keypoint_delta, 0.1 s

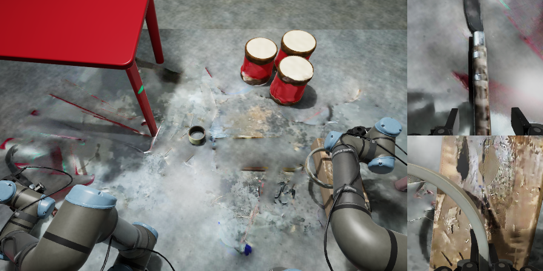R 633 1091 477, 0 100 0, 99 0 16, 12. L -756 1135 338, -25 94 23, 66 -1 75, 60. Camera 1260, -1 87 50, 100 1 0

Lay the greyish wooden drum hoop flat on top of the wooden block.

R568508499512501502487501498 L500500500503500503497500496
